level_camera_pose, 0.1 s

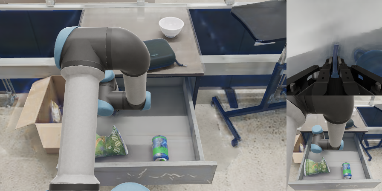R -133 1022 977, 8 96 26, -95 0 32, 9. Camera 829, 0 69 72, 100 0 0
R467755494508596526405500532009

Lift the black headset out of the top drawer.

R467754494508596526405500531000
